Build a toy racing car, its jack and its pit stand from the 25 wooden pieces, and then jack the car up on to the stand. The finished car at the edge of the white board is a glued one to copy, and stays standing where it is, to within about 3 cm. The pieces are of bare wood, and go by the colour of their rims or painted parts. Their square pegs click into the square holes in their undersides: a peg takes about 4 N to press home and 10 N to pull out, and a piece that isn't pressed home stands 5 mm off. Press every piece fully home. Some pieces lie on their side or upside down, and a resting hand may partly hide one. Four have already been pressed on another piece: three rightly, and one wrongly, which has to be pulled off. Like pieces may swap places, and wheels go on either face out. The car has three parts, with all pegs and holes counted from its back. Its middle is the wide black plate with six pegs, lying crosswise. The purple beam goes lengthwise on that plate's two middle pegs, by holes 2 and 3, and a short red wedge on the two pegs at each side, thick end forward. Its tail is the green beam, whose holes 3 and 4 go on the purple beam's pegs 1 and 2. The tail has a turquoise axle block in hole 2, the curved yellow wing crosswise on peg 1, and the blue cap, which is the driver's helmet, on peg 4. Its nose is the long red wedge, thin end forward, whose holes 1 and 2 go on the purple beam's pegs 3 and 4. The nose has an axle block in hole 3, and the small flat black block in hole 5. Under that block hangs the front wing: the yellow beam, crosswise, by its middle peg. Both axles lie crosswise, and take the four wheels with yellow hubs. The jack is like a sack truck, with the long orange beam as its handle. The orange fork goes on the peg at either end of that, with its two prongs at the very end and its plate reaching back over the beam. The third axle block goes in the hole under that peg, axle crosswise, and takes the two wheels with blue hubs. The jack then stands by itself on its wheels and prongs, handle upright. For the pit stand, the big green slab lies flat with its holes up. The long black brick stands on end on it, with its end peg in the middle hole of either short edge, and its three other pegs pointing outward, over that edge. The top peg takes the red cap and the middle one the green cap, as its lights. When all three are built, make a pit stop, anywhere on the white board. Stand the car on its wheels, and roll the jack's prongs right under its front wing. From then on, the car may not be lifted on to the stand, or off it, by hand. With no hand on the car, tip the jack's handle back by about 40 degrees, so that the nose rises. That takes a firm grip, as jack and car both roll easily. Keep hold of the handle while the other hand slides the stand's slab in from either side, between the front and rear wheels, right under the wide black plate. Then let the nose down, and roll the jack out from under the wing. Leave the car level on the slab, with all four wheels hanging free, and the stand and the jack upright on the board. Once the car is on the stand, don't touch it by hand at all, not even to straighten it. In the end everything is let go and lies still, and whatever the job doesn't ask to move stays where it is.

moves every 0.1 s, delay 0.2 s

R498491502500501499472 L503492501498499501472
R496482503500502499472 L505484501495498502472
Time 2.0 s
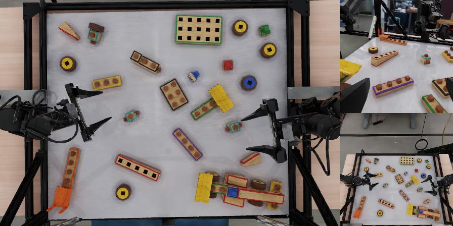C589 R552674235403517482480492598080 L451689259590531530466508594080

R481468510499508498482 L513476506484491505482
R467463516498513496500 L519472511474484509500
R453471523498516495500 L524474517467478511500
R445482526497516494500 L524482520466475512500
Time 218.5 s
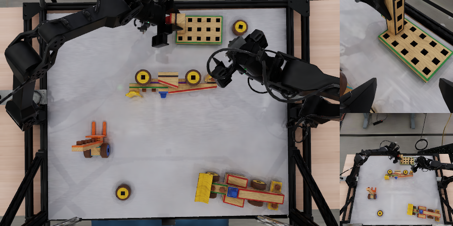C589 R539685300455574550571497570065 L511697325578563498497500400032

L496504499499500496490
L497500501499500493490
L500495500
L501497501
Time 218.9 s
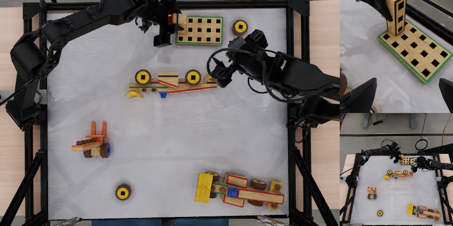C589 R539685300455574550571497570065 L511697325574567498497500400032

hold
hold
hold
hold
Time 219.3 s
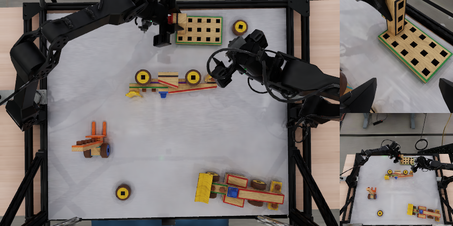C589 R539685300455574550571497570065 L511697325572569498497500400032

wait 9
R501491498500499501500 L500500500500500500515
R502482494500498502500 L501498499500500500515
R509473480500490507500 L493493500500500500514
R515470467500484512500 L487486501
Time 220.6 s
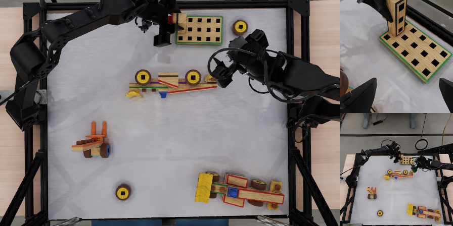C589 R539682299453574549571498571065 L511697325573569498497500400043

R515471463500482513500 L480481502
R514474465501483511500 L478479501
R509479479501490507500 L477478500
R505483490501495503500 L477478501
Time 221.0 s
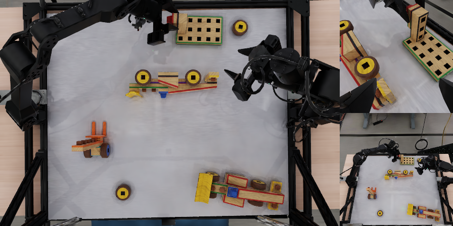C589 R544669286432564536553509584065 L505691325573569498498500400046

R502491497 L482478486505504508500
R501497499 L486478470509509516500
L492486450517516525500
L494497440521521530500
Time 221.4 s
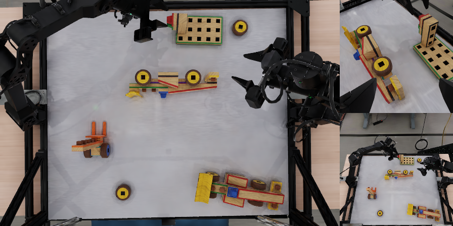C589 R545665284429562533549510587065 L497682320565576498492505400046

L492503439525525532533
L487504444527527531533
L485503450527530529522
L484502455528531528505
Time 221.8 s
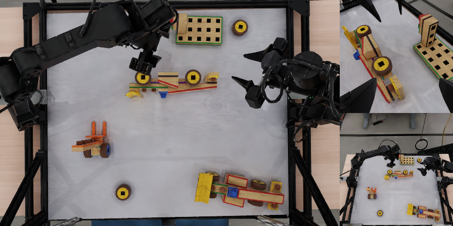C589 R545665284429562533549510587065 L495681298533594507459521411066

L486499462528531526500
L489498466528532525500
L497499470528532524500
L503500473528533523500
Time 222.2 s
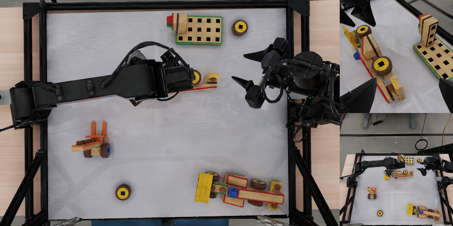C589 R545665284429562533549510587065 L489681278503592539414522454079

L515505483525528519500
L524511492521523515500
L523511502512513508500
L517509506505505503500
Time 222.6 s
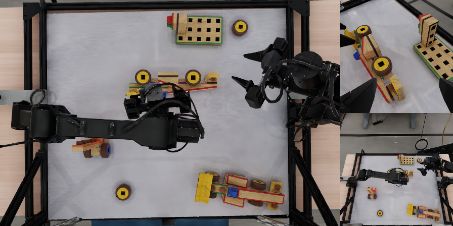C589 R545665284429562533549510587065 L494684271500574568400504496079

L509504505
L503500502
hold
hold
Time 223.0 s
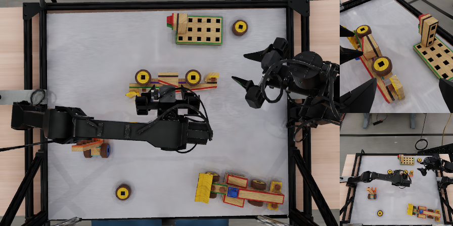C589 R545665284429562533549510587065 L499687273501571571400501501079

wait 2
L501506506
L500512512
L500519519
L501521522
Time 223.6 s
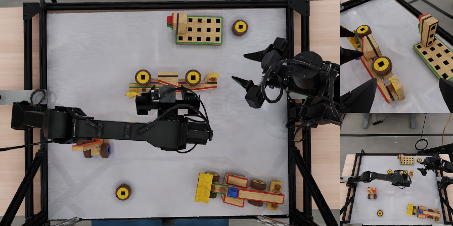C589 R545665284429562533549510587065 L499689275501571571400500501079

L501517518
L501513513
L500506506500500500460
L500501502500500500460
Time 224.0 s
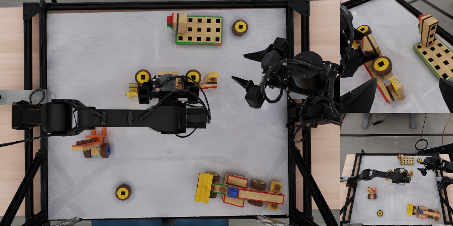C589 R545665284429562533549510587065 L499696282501571571400500501079

L500500500500500500460
L500499500500500500460
L500499500500500500460
L500499500500500500460
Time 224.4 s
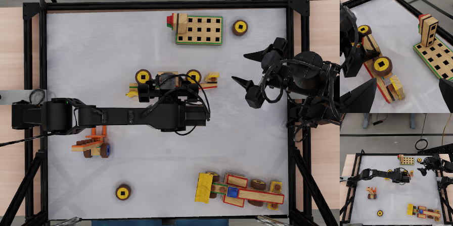C589 R545665284429562533549510587065 L499697283501571571400500501063

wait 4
R500495506499502499506 L500490501
R501490512499504497506 L500479502499499500490
R503503528498509493500 L492472510492497500490
R504520541497513490500 L482470519486495501490
